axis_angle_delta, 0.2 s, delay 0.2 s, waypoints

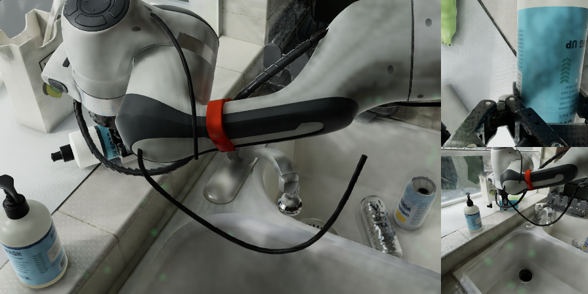R 822 82 26, 31 -28 -91, -75 52 -41, 55. Camera 379 522 569, 35 -64 -68, -87 -49 0

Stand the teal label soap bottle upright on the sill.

position: -0.2 -0.2 -0.4; rotation: -0.98 0.21 0.05 0.5; gripper: 1.6
